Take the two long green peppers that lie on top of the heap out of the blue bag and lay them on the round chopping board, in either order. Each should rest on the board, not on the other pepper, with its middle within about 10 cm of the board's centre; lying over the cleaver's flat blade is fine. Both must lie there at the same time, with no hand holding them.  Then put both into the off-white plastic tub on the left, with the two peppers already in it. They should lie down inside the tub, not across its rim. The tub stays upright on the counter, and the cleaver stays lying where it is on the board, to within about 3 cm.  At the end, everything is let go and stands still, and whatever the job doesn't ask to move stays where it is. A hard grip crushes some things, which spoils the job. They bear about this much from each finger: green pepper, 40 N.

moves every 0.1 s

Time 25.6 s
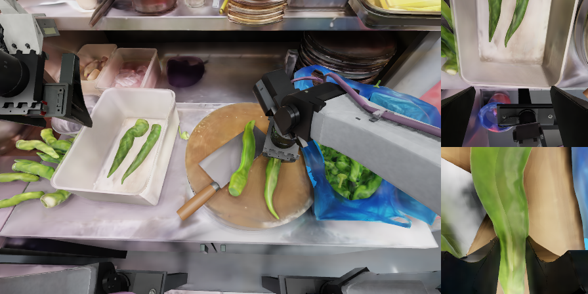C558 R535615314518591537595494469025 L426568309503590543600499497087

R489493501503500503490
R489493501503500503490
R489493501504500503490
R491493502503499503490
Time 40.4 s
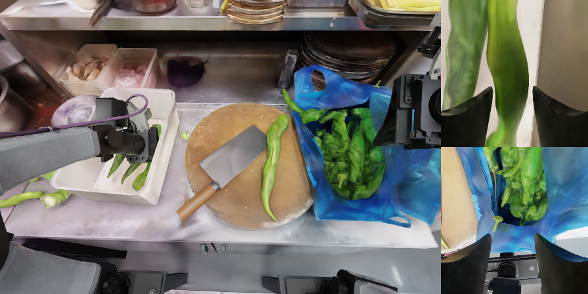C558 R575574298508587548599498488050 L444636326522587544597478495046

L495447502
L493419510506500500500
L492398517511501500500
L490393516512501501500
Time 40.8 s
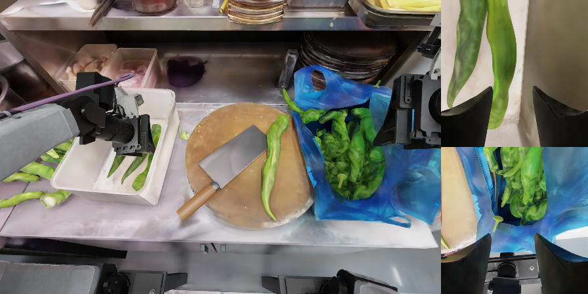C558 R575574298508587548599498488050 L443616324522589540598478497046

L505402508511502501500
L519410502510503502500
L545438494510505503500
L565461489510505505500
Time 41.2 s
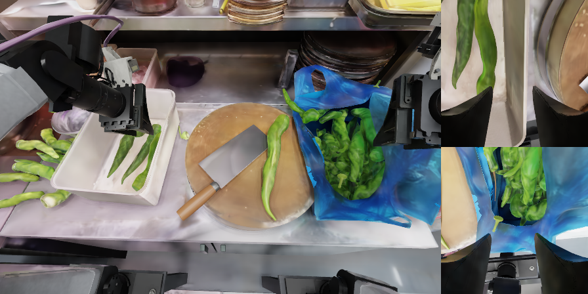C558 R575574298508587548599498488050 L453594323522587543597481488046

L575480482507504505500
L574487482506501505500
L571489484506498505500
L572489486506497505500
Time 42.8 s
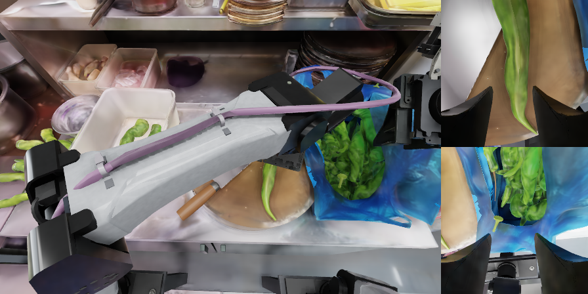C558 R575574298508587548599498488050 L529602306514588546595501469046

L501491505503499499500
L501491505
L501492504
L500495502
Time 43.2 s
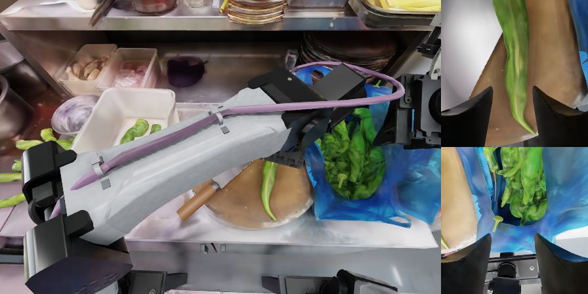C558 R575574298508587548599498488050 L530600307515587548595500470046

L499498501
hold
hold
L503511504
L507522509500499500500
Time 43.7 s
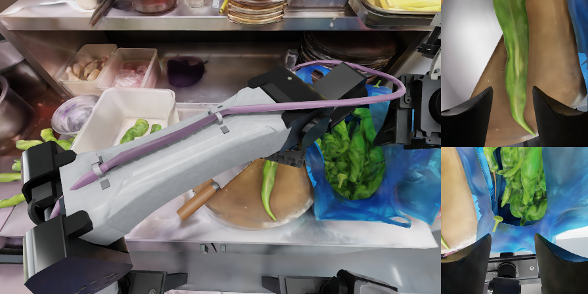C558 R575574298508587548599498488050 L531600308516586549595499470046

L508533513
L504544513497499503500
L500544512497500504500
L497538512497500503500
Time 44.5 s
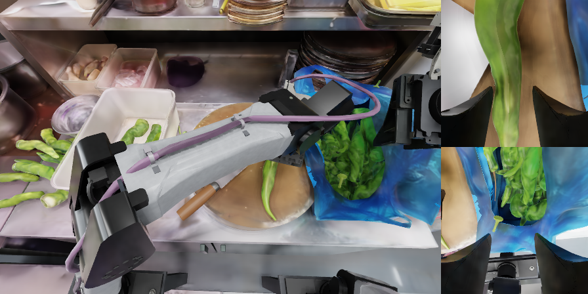C558 R575574298508587548599498488050 L535611314516585550596499472046

L495513500497502502500
L495512500497501502500
L496510499498501502500
L498508498
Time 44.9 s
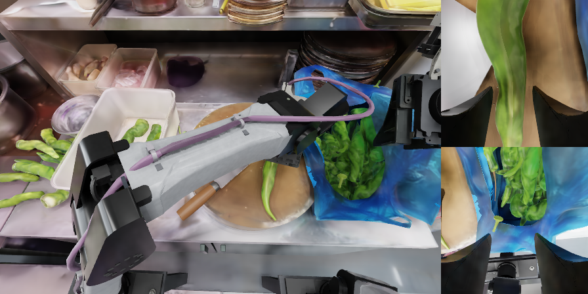C558 R575574298508587548599498488050 L533613314515586549596500471046

L499505498
L500502499
hold
hold
hold
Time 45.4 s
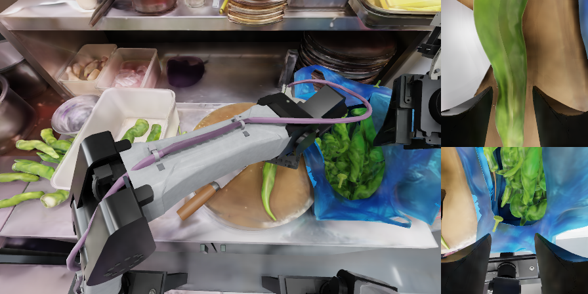C558 R575574298508587548599498488050 L533614313515586548596500471046

L500501500500500500460
L500502500500500500460
L500502500500500500472
L500501500500500500476
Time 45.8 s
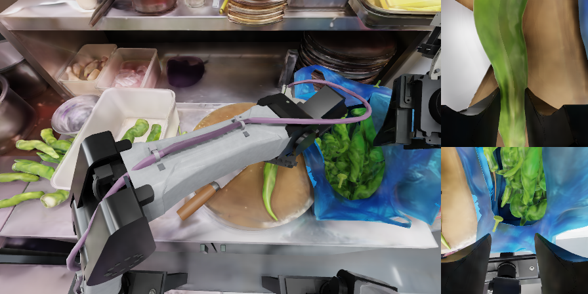C558 R575574298508587548599498488050 L533615314515586548596500470025

L500501500500500500476
L500501500500500500476
L497490500
L494479499
L485456500
L479433502
L462429510503499495490
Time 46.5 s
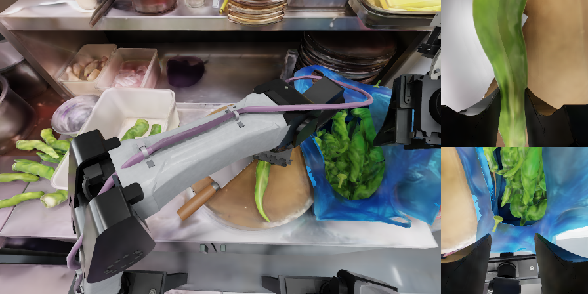C558 R575574298508587548599498488050 L526609312508590543595505471025

L450428517506499491490
L432443517506500493490
L422462515505501495490
L421479513503503497490
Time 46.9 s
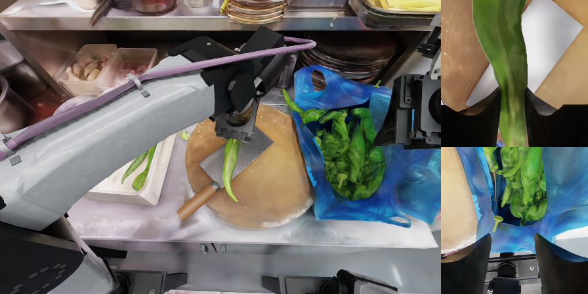C558 R575574298508587548599498488050 L504596320511587547597501476025

L422486512502504499490
L424486512502505498490
L426483512504505498490
L426482512504506497490
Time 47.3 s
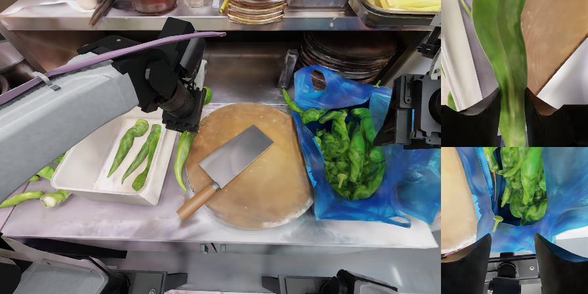C558 R575574298508587548599498488050 L476597326510588546598500479025

L427483512505507498490
L428484512505507498490
L430485512505508498490
L433487511505508498490
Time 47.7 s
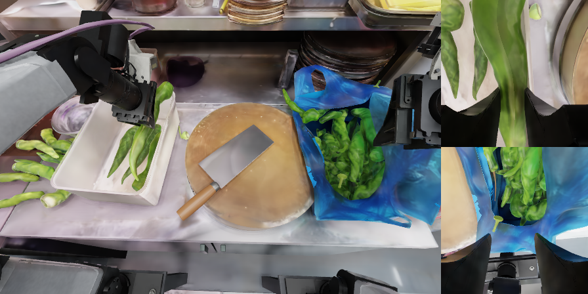C558 R575574298508587548599498488050 L451597331509588546598500481025

L435488510505508498490
L446491509505508498490
L455493509505508499490
L470493509505508499490
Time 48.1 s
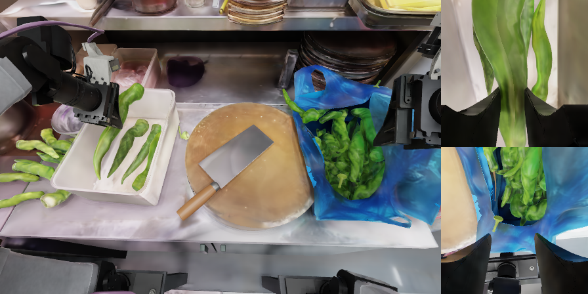C558 R575574298508587548599498488050 L427599332511588546598498480025

L479489509506507499490
L491485510507507499490
L498482509507505499490
L503482509506504499490
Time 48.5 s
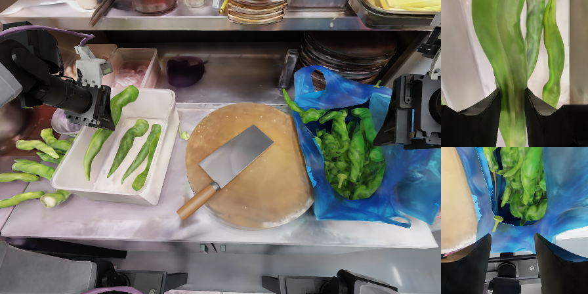C558 R575574298508587548599498488050 L422600332513588546597498476025

L503482509506503499490
L502482509506502499490
L502483507505502499490
L502486505504501499490
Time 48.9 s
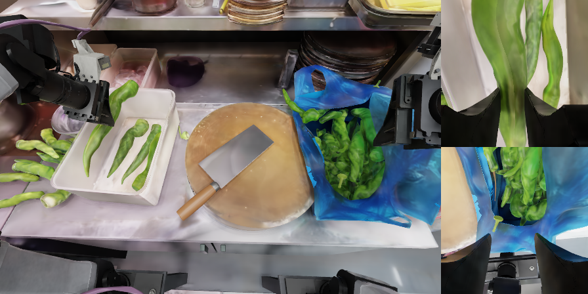C558 R575574298508587548599498488050 L423597335514586549597498475025

L501492502
L501496500
L500497499
L500498499
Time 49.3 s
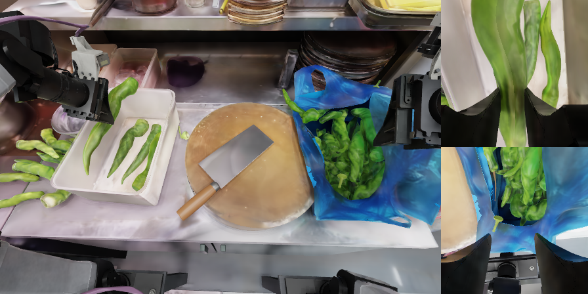C558 R575574298508587548599498488050 L423596335515586549597498474025

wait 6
L500509500
L500520500
L500540498
L501556493497501500490
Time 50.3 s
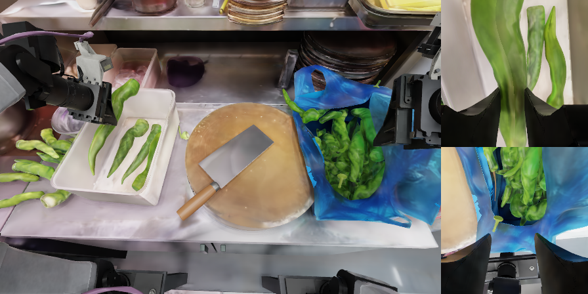C558 R575574298508587548599498488050 L422602337514584552597500474024

L502563492495501500490
L502563492495501500490
L502559492495501500490
L502558490493501500490
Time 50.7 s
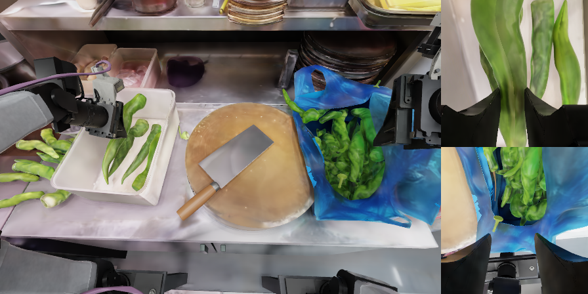C558 R575574298508587548599498488050 L422617337514583553597500474024

L503551489493501500490
L502544491494501500490
L502539491495501500490
L502537491495501500490
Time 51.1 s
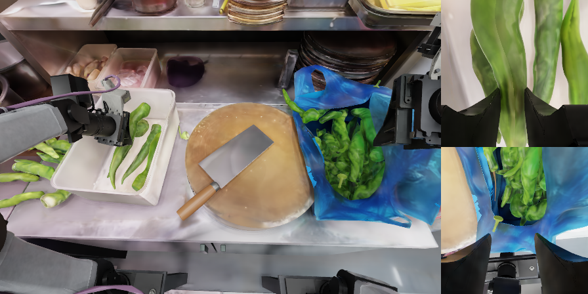C558 R575574298508587548599498488050 L422626337514584553597500474024

L503531489494501500490
L503525489494501500490
L502520491495501500490
L502519491495501500490
L502519491495501500490
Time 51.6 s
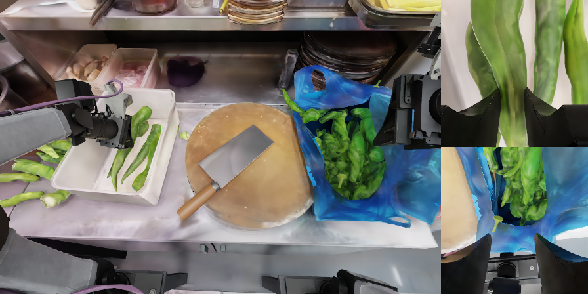C558 R575574298508587548599498488050 L422629337514584552596500474024

L502519491495501500490
L502516492496501500490
L502510494
L501507495
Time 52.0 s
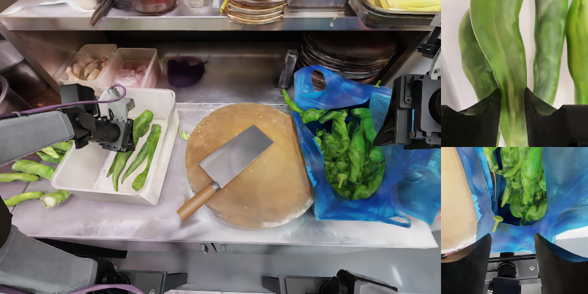C558 R575574298508587548599498488050 L423632336515585550596499473024

L501505496
L500504497
L500503497
L500503497
L500503498
L500502498
L500502498
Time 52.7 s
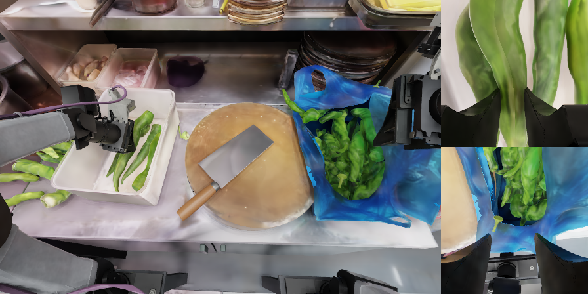C558 R575574298508587548599498488050 L423633335515585550596499473024

L500501498
hold
L499501499499499500517
L499501499499499500517
L500500500500499500515
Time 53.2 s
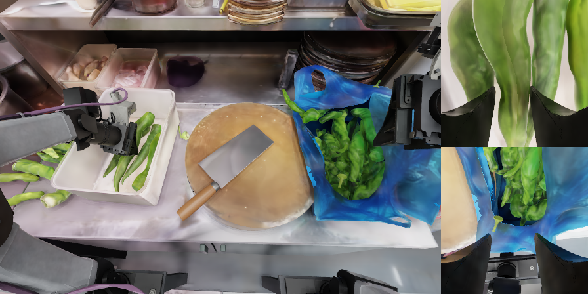C558 R575574298508587548599498488050 L423634334515587547596498473040

L500495504
L499494505
L499494505
L499494505
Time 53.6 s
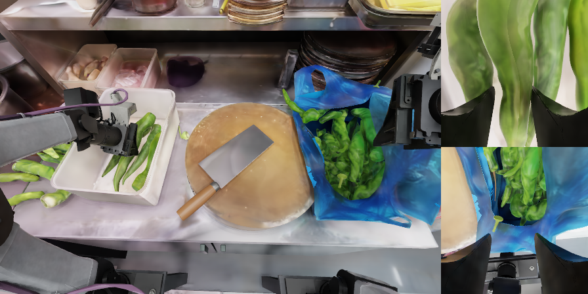C558 R575574298508587548599498488050 L423634333515587547596498473041

L499481502
L498469499
L497442496
L495416500507501501500
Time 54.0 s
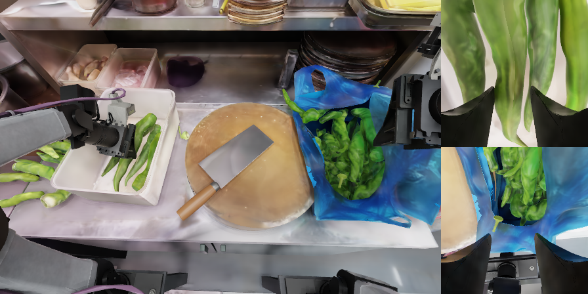C558 R575574298508587548599498488050 L424632329516590541596495474041

L491399499510501502500
L490397494511501502500
L491403487510502502500
L492408482509503501500
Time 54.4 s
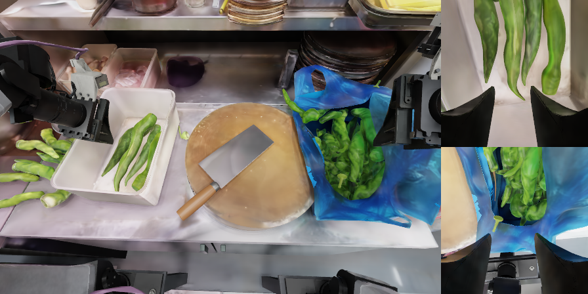C558 R575574298508587548599498488050 L421599322514590542597497476041

L494418482508503501500
L496427484509504501500
L498444489508504500500
L499456492508504500500
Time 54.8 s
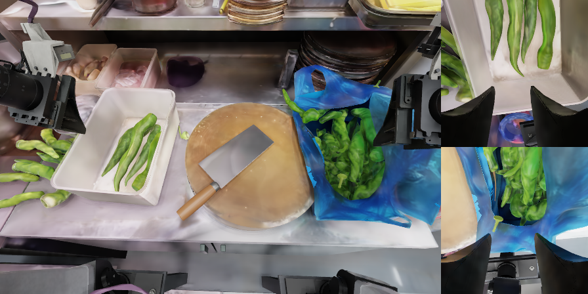C558 R575574298508587548599498488050 L419580316513589544597498476041

L501471497507504500500
L502481500506504500500
L503486500505503499500
L503487500504503499500
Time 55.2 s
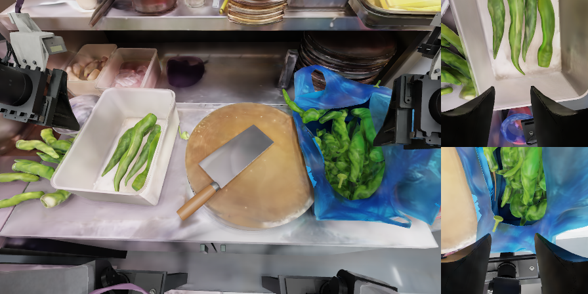C558 R575574298508587548599498488050 L418577315513588546597499476041

L503487500504503499500
L503488501505503499500
L502491501504502499500
L502494500503502500500
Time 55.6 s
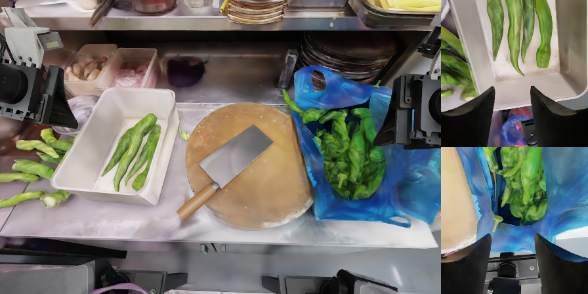C558 R575574298508587548599498488050 L419575315515587547597498474041

L501495500
L501496499
L500498500
hold
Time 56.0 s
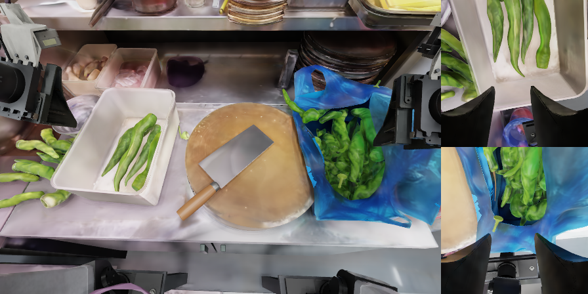C558 R575574298508587548599498488050 L419574315515586549596499473041

hold
hold
hold
hold
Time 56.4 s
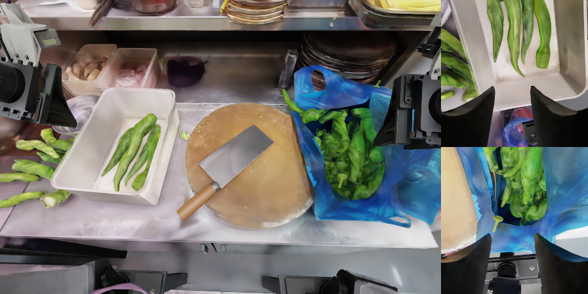C558 R575574298508587548599498488050 L419574315515586549596499473041

hold
hold
hold
hold
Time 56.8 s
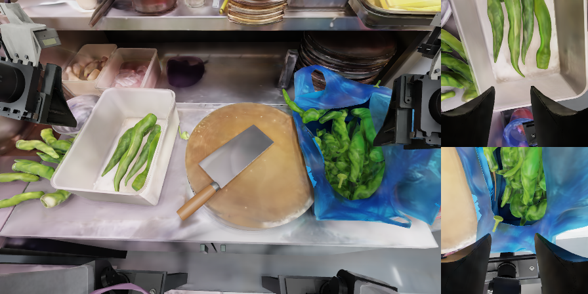C558 R575574298508587548599498488050 L419574315515586549596499473041

hold
hold
hold
hold
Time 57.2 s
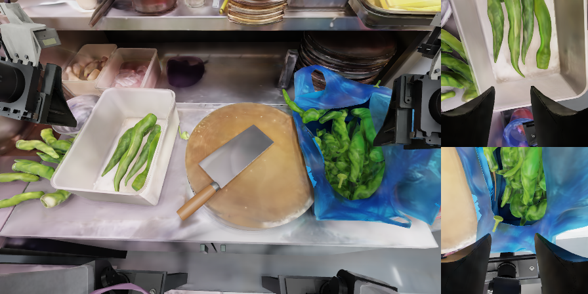C558 R575574298508587548599498488050 L419574315515586549596499473041

done
